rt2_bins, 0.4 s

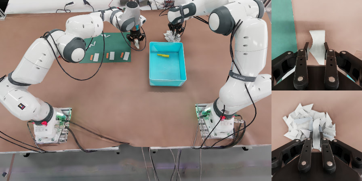R 654 -345 42, -1 -4 -100, -56 -82 4, 17. L 583 -38 39, 6 -7 -100, -2 -100 7, 33. Camera -305 -22 1028, 43 0 -90, -3 -100 -2

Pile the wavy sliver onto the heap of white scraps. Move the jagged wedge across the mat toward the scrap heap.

0 128 128 128 129 128 128 254 128 128 123 128 128 128 254
